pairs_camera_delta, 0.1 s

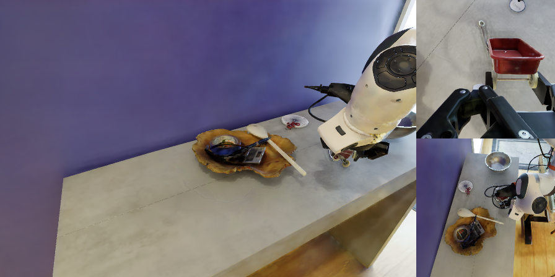R 371 43 598, 29 43 86, 87 24 -42, 49. Camera 436, -2 -84 -54

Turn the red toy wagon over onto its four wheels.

position x=-4 y=+30 z=+8 rotation rx=+5.7 ry=+3.3 rz=-2.3 grip=-41
